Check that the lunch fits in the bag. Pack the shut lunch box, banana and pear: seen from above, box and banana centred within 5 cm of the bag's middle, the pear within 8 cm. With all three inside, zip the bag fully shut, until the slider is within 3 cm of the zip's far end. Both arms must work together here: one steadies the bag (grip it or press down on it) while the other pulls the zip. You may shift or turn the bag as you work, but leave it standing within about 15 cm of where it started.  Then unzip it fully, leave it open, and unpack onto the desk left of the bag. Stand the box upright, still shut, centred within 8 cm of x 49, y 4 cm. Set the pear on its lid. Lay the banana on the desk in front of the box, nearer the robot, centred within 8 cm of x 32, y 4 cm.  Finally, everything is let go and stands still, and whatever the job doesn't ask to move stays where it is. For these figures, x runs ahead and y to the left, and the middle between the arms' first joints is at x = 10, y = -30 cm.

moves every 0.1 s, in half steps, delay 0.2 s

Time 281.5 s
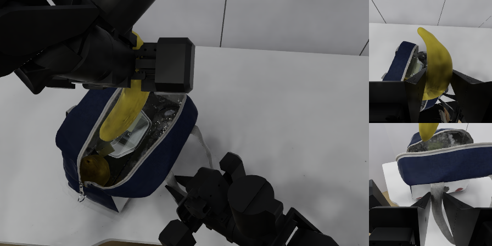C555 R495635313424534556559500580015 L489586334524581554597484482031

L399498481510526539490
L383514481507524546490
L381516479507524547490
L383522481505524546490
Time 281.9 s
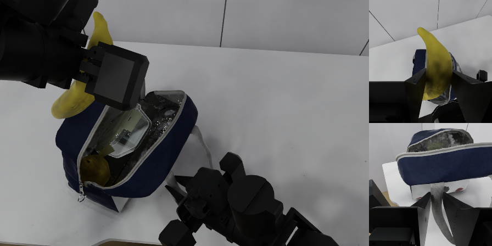C555 R495635313424534556559500580015 L474582330520579558592506461031

L387530480501522544490
L399552477492518541490
L409568474488514538490
L417584473482510534490
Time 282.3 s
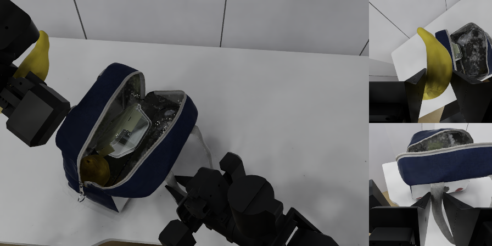C555 R495635313424534556559500580015 L450588325504582557578533448031

L421590475479508532490
L421592475479508532490
L421590475479508532490
L433596477481510530490
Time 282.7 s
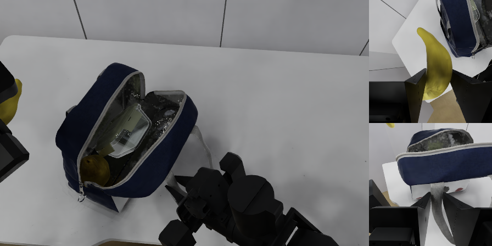C555 R495635313424534556559500580015 L434602320490587548567542439031

L443600480485512526490
L460610486488516521490
L471614489492518517490
L481612492493518513490
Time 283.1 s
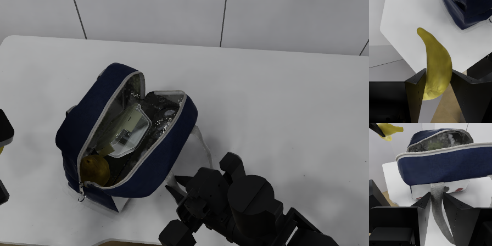C555 R495635313424534556559500580015 L419625314474589538552546428031

L483606494495516511490
L492592497497508506490
L498578498
L500558500
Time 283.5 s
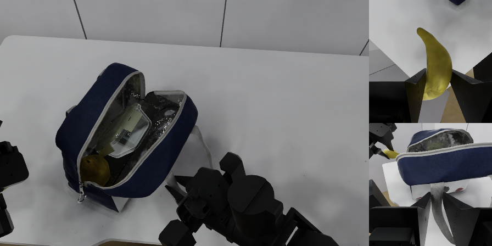C555 R495635313424534556559500580015 L415644312471588537540547421031

L500550500
L500534500
L500524500
L500510500
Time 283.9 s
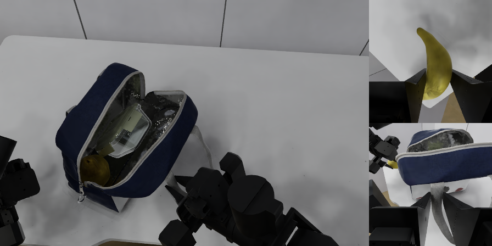C555 R495635313424534556559500580015 L414658312470588537539547421031

hold
hold
hold
L498504500
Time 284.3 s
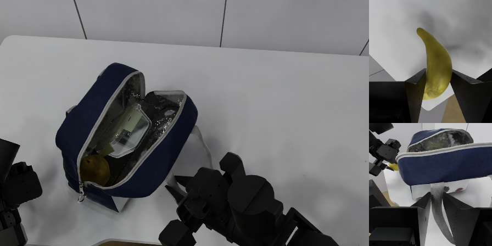C555 R495635313424534556559500580015 L414660312470588537539547421031

L498508500
L500506498
L500506500
L500508500
L500508500
L500510498
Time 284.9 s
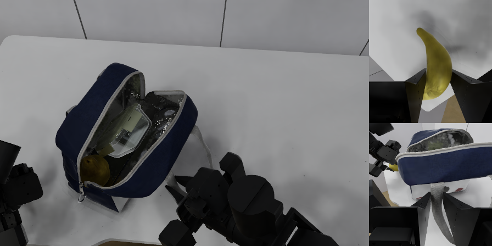C555 R495635313424534556559500580015 L414662312470588537539547421031

L498506500
L500508500
L500508500
L500510500500502500490
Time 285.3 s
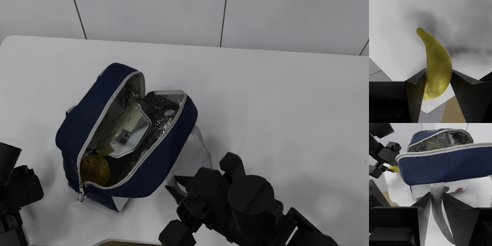C555 R495635313424534556559500580015 L414663312470588537539547421031

L500508500
L500506500
L500506500
L500508500
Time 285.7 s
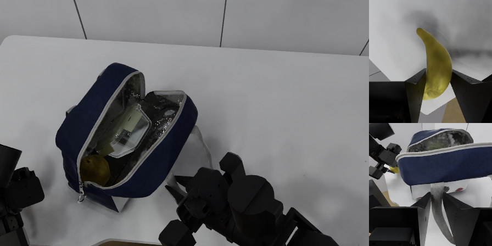C555 R495635313424534556559500580015 L414665312470588537539547421031

L500500500
L500500500
hold
hold
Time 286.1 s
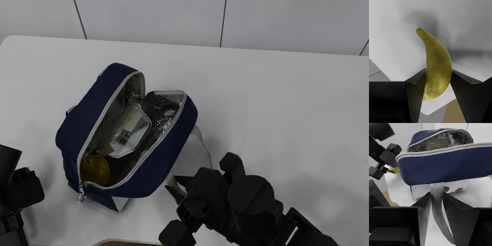C555 R495635313424534556559500580015 L413665312470587538538547421031

hold
hold
L500500500500500500520
L500500500500500500520
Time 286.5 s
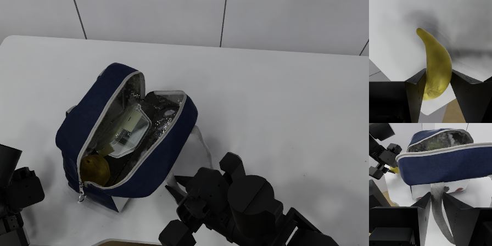C555 R495635313424534556559500580015 L413665312470588538538547421031

L502492498500500500514
L502484498
L502476498
L504472498
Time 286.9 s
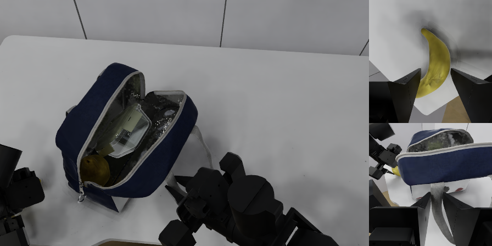C555 R495635313424534556559500580015 L414665312470588537538546420050

L505452493502500498500
L507434489500500496500
L513424492501492492537
L518422498503484488537
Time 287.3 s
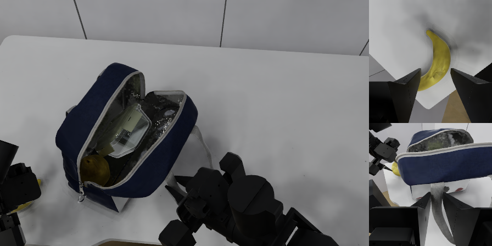C555 R495635313424534556559500580015 L415657311471588537538546420049

L525422507506472479523
L532424513507464473500
L536424518509458469500
L538424520509454469500
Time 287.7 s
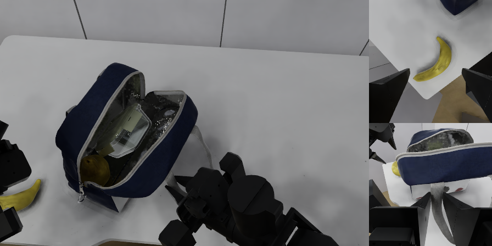C555 R495635313424534556559500580015 L419642311475590536553543427087

L539422522510452467500
L539424522510452467500
L536424520508452467500
L538424520508452467500
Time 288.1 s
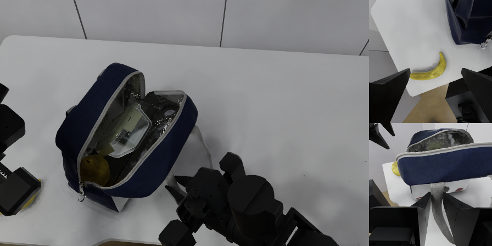C555 R495635313424534556559500580015 L428626317484592535582532452086

L543428521508450467500
L545432523506452467500
L557446528504452465500
L570458531502454464500
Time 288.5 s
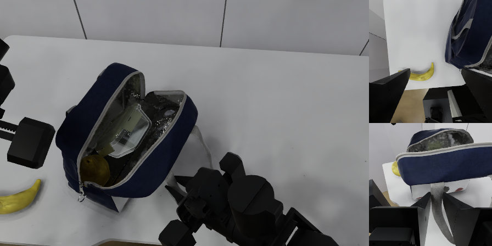C555 R495635313424534556559500580015 L436611322493593536598514484086

L584472535500454462500
L591478536498454462500
L595484538496456462500
L595484538496456462500
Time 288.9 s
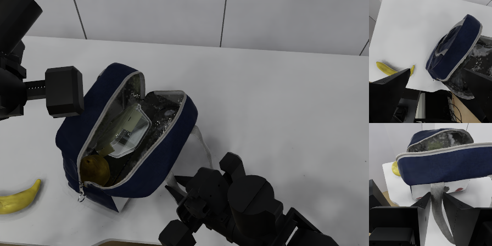C555 R495635313424534556559500580015 L448603329502593537599493512086

L593482536496456460500
L595482536496456460500
L593486536494454462500
L590492534492454465500
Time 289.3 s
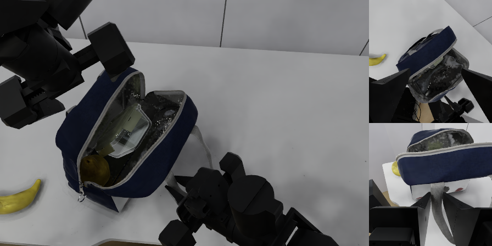C555 R495635313424534556559500580015 L468600338517591537583467545086

L575516524487454471500
L560540514479454478500
L539562506477462490500
L524568501478470498500
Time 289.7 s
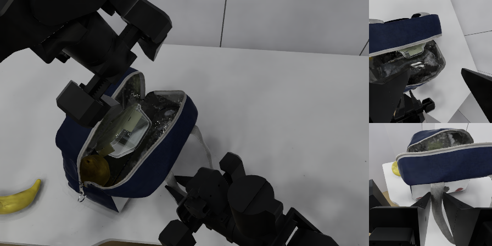C555 R495635313424534556559500580015 L483600344524589538559455568086

L510568499481484508500
L504566498483494512500
L498556500487498511500
L498548500489498511500
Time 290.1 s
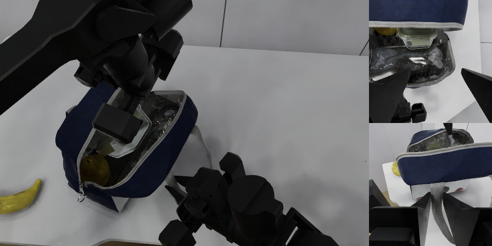C555 R495635313424534556559500580015 L487615345517595528541468585086

L500530500495500507500
L500520500496498504500
L500508500
hold
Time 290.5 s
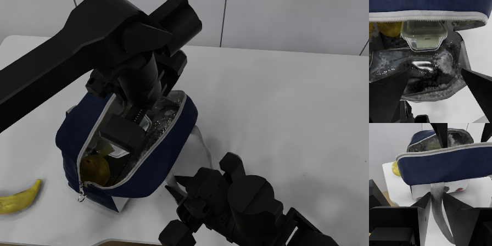C555 R495635313424534556559500580015 L487624344511597521543476587086

hold
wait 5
L492508503498500502500
L487518506494500505500
L477528511491500507500
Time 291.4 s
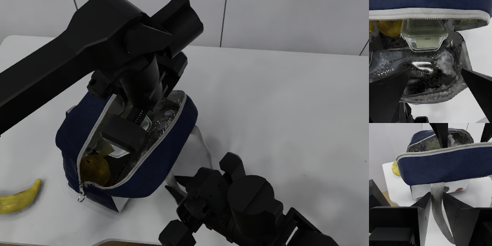C555 R495635313424534556559500580015 L487625344510597521542476588086

L473536513489500509500
L471540513489498509500
L470540515489498509500
L473538513489498509500
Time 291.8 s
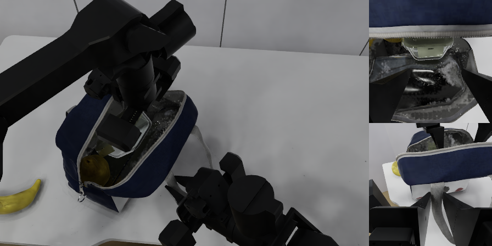C555 R495635313424534556559500580015 L482631347505599516542484589086

L479536510491500509500
L485534506493500509500
L490534503493498509500
L494532503495498507500
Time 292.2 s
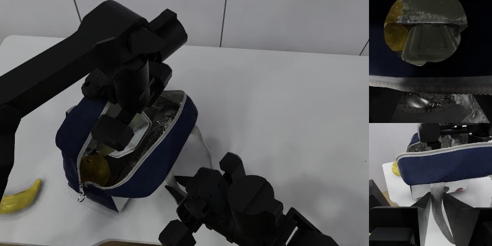C555 R495635313424534556559500580015 L478638349499600509542492590086

L494528503495500507500
L492522503497500506500
L494516503
L496510502498500502460
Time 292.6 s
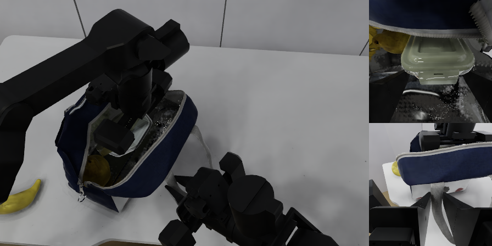C555 R495635313424534556559500580015 L477643349495600506542497591087

L496506502498498502460
L496504502498498502460
L496506502500500502460
L496506502500500502460
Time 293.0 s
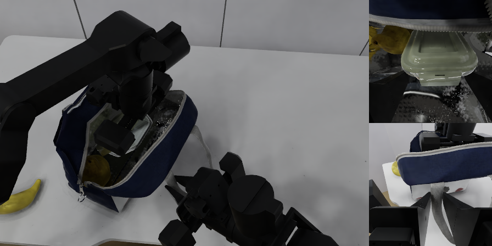C555 R495635313424534556559500580015 L477644349494600505542498591084

L496506500
L496506500
L496506502
L496506502
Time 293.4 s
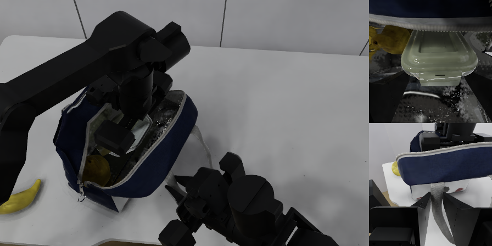C555 R495635313424534556559500580015 L477644349494600505542498591084

L496506502
L496506502
L496506502
L494506503
L496506502
L496506500
L496506502
L496506500
L502496500502500500490
L506488497504500498490
L516472496505500493490
